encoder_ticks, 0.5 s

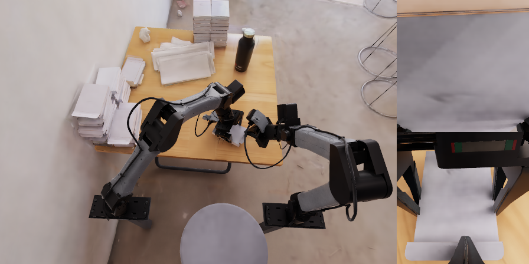R joints 10 86 36 -7 -37 -41, 300 -155 70, 33 66 -67, 89 -45 -1, 0. L joints -45 142 120 -58 24 -109, 316 -105 36, -17 -40 -90, 89 -46 4, 86. Camera -143 26 867, 48 2 -88, 4 -100 0
2165,3027,2463,1974,1632,1580,0,1533,3660,3418,1383,2320,804,86

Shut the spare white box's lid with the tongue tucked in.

2133,3030,2423,1985,1627,1552,0,1533,3654,3406,1393,2322,804,84
